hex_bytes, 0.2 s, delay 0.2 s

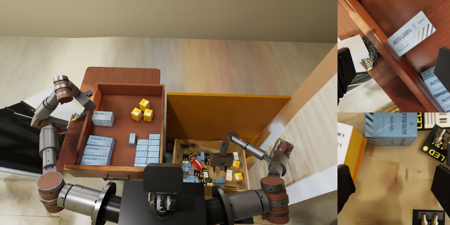R 388 1423 445, 1 92 -40, -100 0 -2, 72. L -413 895 636, 2 95 30, 75 18 -64, 72. Camera 1121, 2 84 54, 100 -2 0

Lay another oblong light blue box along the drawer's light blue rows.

80B7F680E80080080001080080080080080080002E
